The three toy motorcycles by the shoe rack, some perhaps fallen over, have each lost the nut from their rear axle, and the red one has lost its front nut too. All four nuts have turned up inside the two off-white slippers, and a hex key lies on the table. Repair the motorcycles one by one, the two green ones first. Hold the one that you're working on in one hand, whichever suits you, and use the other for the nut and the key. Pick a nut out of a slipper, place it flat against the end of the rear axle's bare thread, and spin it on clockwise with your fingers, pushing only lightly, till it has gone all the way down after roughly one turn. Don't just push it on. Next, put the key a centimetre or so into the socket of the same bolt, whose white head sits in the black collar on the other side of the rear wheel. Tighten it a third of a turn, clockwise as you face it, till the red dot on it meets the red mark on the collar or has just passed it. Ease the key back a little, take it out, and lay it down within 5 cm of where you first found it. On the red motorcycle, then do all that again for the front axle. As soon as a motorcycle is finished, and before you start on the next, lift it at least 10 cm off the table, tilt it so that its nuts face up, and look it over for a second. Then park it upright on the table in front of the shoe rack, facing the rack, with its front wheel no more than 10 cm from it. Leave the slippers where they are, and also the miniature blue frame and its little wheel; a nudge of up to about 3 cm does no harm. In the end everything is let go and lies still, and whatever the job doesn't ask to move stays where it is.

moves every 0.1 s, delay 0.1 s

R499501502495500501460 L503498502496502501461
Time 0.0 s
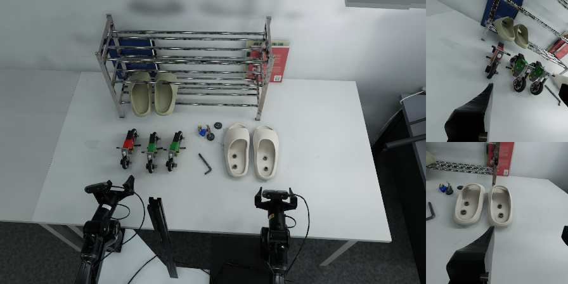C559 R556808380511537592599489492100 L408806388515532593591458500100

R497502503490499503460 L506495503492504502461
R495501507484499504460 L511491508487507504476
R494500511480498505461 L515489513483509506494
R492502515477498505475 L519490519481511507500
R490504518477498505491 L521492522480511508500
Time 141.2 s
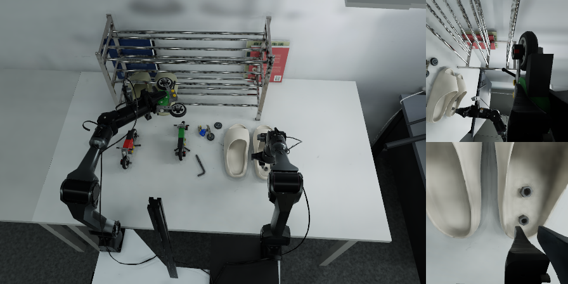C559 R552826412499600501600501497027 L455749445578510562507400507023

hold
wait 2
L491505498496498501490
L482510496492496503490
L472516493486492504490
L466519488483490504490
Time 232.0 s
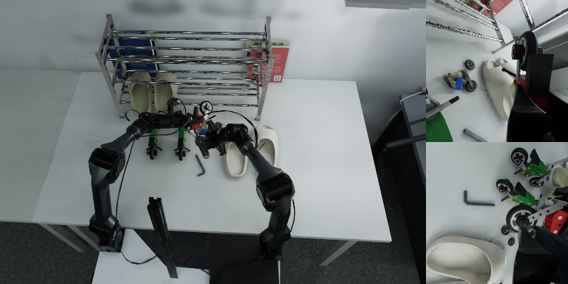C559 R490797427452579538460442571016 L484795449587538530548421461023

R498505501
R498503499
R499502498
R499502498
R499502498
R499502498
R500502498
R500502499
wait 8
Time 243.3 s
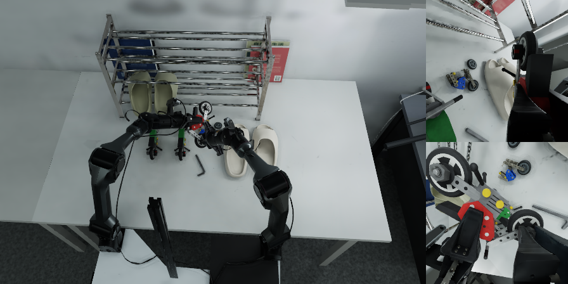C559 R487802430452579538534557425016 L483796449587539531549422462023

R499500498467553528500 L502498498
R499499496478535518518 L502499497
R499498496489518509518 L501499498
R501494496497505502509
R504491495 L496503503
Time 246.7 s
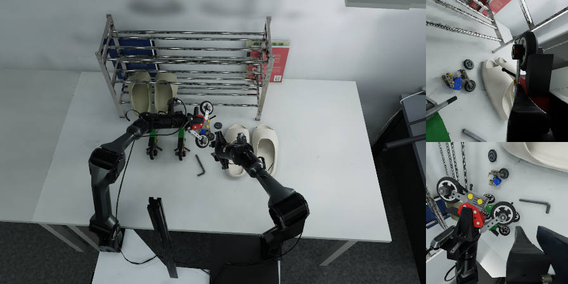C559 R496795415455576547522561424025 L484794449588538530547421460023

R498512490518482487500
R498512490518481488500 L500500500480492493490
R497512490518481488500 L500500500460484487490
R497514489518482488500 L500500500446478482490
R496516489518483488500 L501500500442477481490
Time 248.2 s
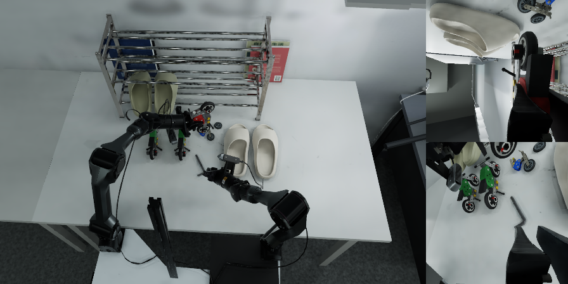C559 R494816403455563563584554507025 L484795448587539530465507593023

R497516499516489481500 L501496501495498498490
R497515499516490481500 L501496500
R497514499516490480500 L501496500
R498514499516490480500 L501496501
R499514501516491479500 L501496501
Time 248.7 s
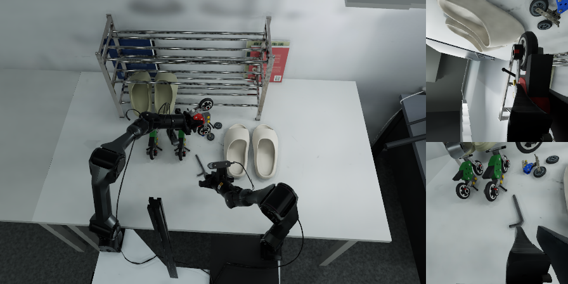C559 R492822402459559569591528530025 L484795448587539530461519590023

R499513501515491480500 L501497500
R500510501511494485500
R501508503507497491500
R500507505504499494500
R499507506503499495500
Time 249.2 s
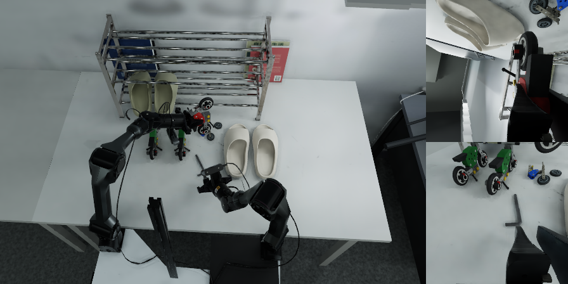C559 R491826403463557574591506541025 L485794448587539530461518590023

R498506507504499496500
R497505508504499497500
R498503507504499498500
R499501505503499498500
R500500504
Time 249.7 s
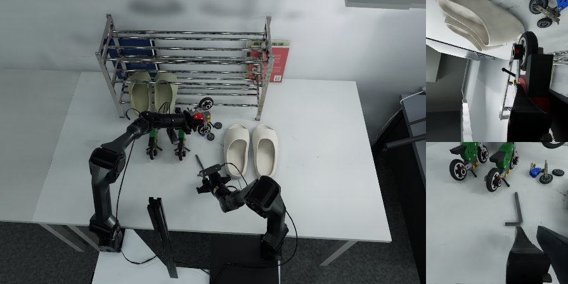C559 R490828404464557574590502543025 L485794448587539530461518590023

R500500504
R500500503
R500500503
R500500502
R500499502
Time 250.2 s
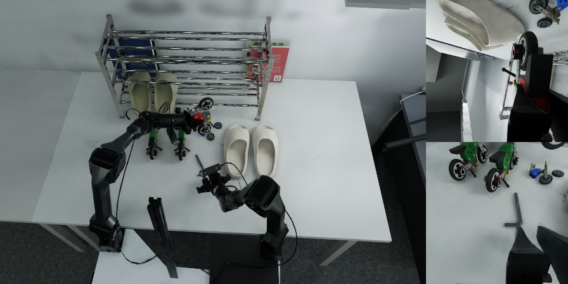C559 R490828405464556574590501543025 L485794448587539530461518590023

hold
hold
hold
hold
R497502506500501501500
R495503511
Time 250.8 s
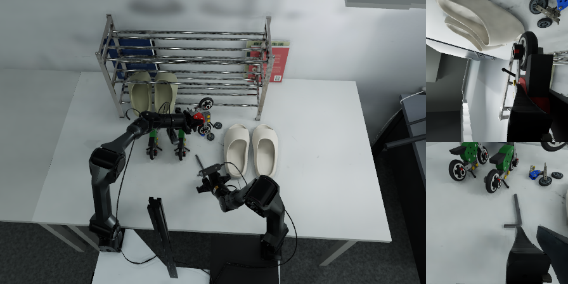C559 R490828405464556575590500543025 L485794448587539530461518590023

R492506517
R491508521500501501500
R490510520
R491512518
R492513516499501502500
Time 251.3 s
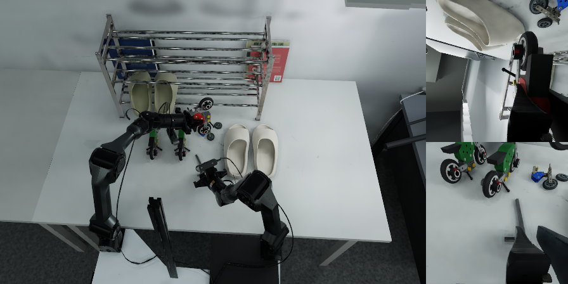C559 R487832413465555576590499543025 L485794448587539530461518590023

R494513514
R494513512
R495512510
R496510508
R497510506
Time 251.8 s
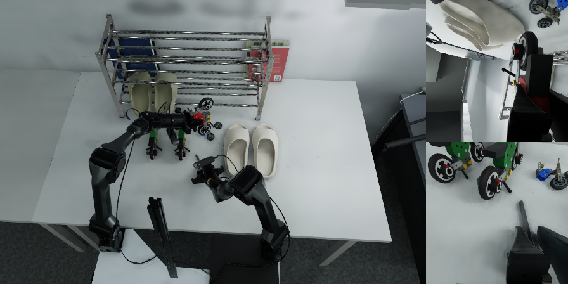C559 R484837419465555576591499542025 L485794448587539530461518590023

R499509502
R501508499
R502507497498501500475
R502507496498501499475
R502507496497501499490
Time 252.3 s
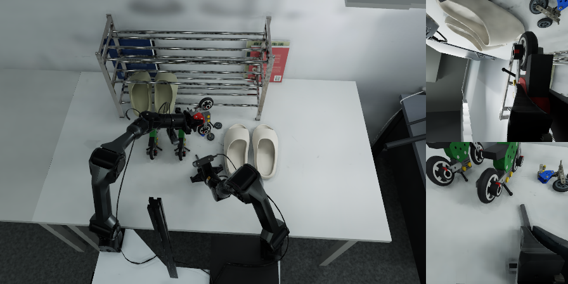C559 R483837421464553577591500542010 L485794448587539530461518590023

R502507496497501499493
R502506496497501499493
R502506496497501499493
R502496496
R502486497
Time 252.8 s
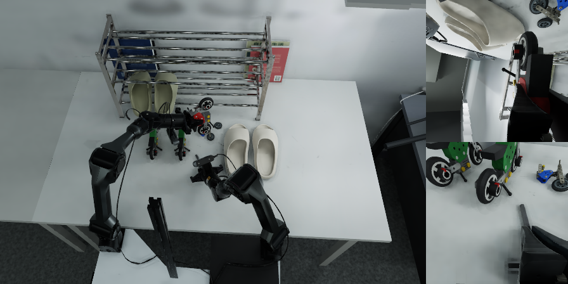C559 R483837421465553577591500541008 L485794448587539530461518590023

R502477497
R500469498
R499472501
R498479503504499501493
R497485503504499502493
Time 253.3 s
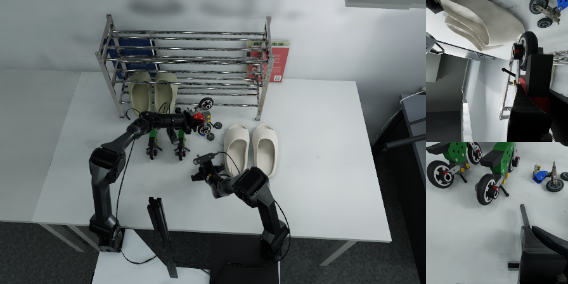C559 R484833419467558574592500540008 L485794448587539530461518590023

R496486503504499502493
R497486504504499502493
R497486504504499502493
R497488503503499502493
R497491502503499501493
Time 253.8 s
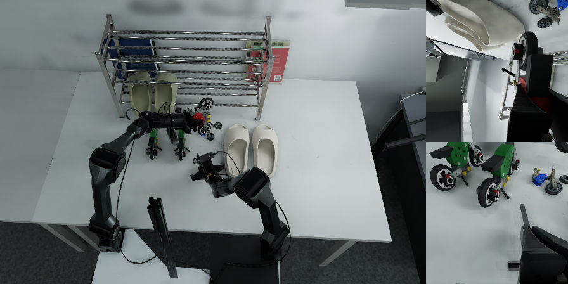C559 R484831419466557575591501541008 L485794448587539530461518590023

R498495502
R499497502
R499497502
R499498501
hold
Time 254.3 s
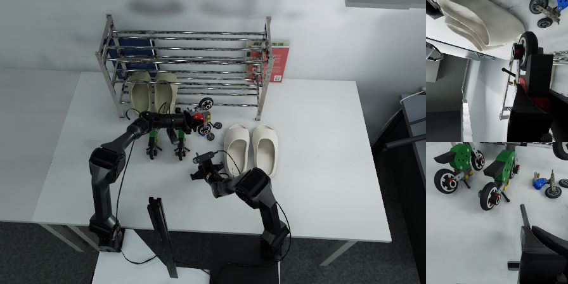C559 R484830419466556576591500541008 L485794448587539530461518590023

hold
hold
hold
R500492500
R500484500499499500493
R503472500496493499493
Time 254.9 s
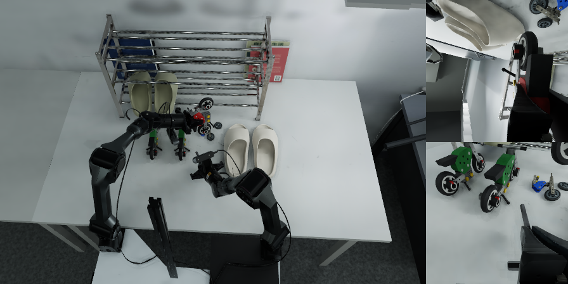C559 R483828420465554576591500542008 L485794448587539530461518590023

R505465498493486497493
R509469496493484494493
R510477493494484492493
R520480495496489486493
R531478500499492481493
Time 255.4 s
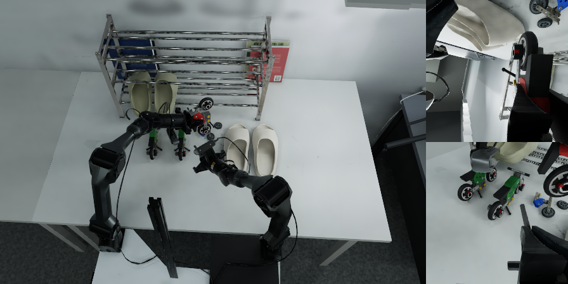C559 R485813420454559567582498558008 L485794448587539530461518590023

R531473500502493478493
R526469498504491478493
R523469500507493478493
R523471503508496478493
R524471507510501478493
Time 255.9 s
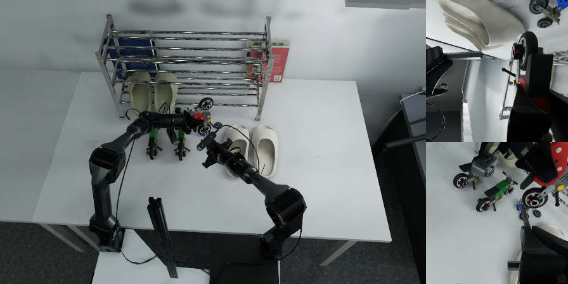C559 R494799421463564567569472566008 L485794448587539530461518590023

R524470509511503479493
R521470508512504479493
R518471507511504479493
R515475506511505479493
R514478506510505479493
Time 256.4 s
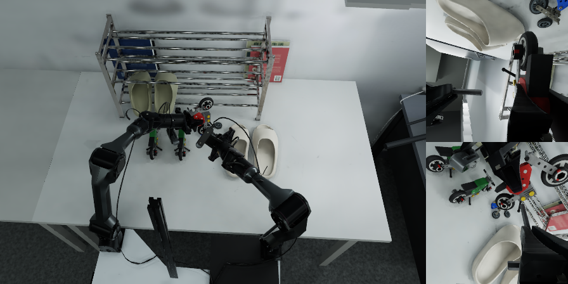C559 R501785425481559578556441558008 L485794448587539530461518590023

R513482506510506479493
R512485507510506478493
R509489507510507477493
R507491507510507477493
R504490506511507478493
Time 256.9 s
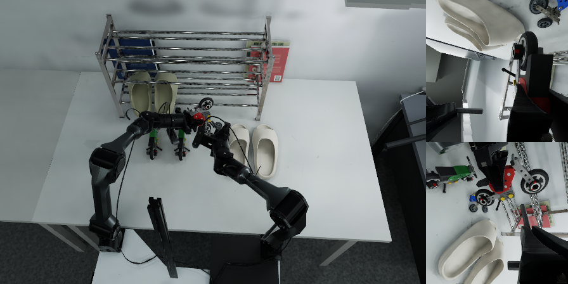C559 R503776427498548588537419545008 L485794448587539530461518590023

R503489506512508478493
R499488506513507479493
R496487506514507479493
R495491510510506485493
R497496513507506491493
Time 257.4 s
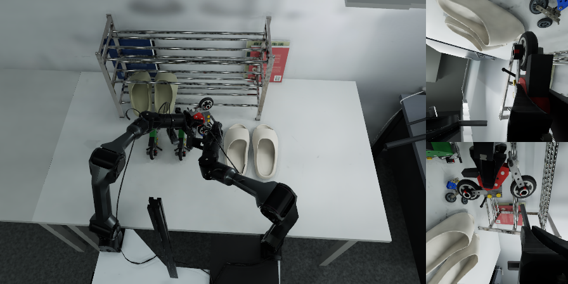C559 R500771430513530594512405529008 L485794448587539530461518590023

R499499513504505495493
R501501511503504497493
R503501508502504498493
R505501509502505498493
R504502510501505499493
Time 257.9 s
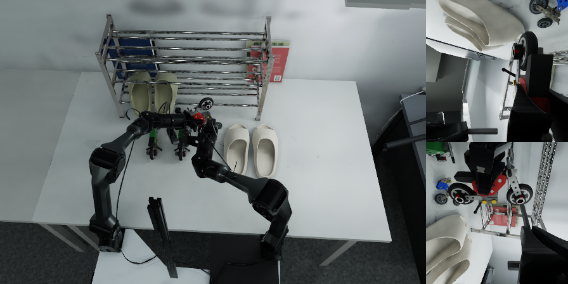C559 R497771433515525596507403525008 L485794448587539530461518590023

R504502510501504499493
R505503509501504499493
R505503507501504499493
R504503505501503499493
R505502503501503499493
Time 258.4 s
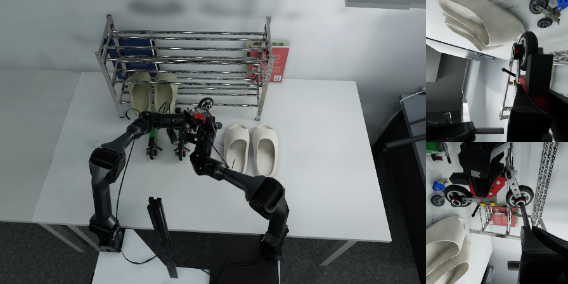C559 R496771436516525595507403524008 L485794448587539530461518590023

R505502503501503499493
R505502503501503499493
R505502503
R505501502
R505500501
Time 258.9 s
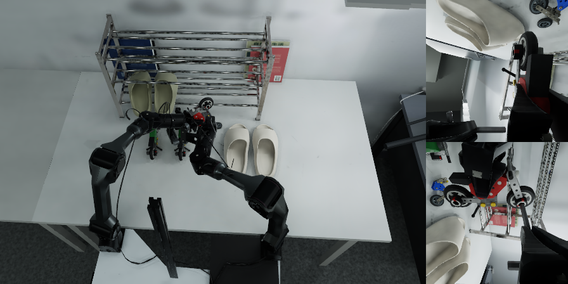C559 R496771436517525596506403524008 L485794448587539530461518590023

R504500500
R503500500
hold
hold
hold
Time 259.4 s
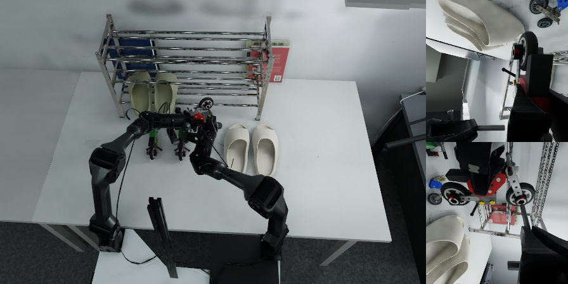C559 R497771437519524595507403523008 L485794448587539530461518590023

hold
R500501502
R500501504
R499501505
R497500506
R496500504
R496500503
R497499501
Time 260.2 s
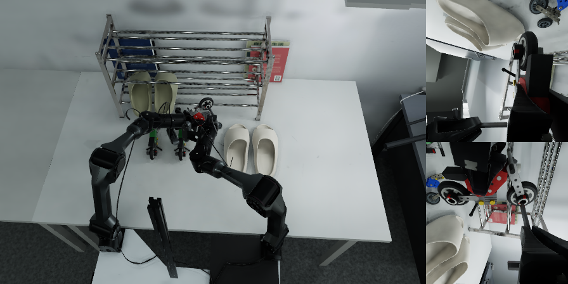C559 R498772438520524595506403523008 L485794448587539530461518590023

R497499501
R497499501
R496499500
R496499500
R497499500
R498499500
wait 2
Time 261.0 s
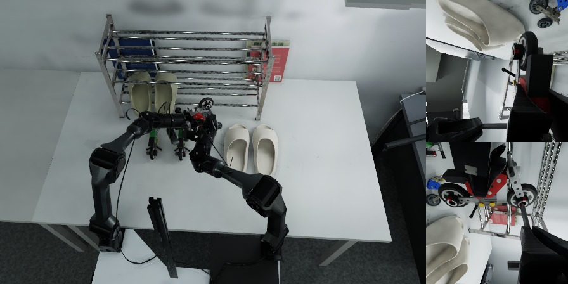C559 R497772439519524595507403523008 L485794448587539530461518590023

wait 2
R499500502
R497500505
R498501504
R499502503
R500503502
R500503502
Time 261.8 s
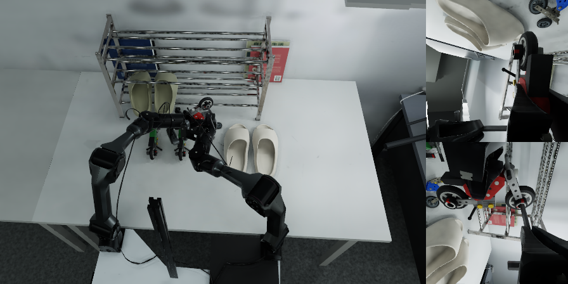C559 R496771440519524595507403523008 L484794449587539530461518590023

R500503501
R500502501
R500502501
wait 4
R499501502
R497501504
R497501505
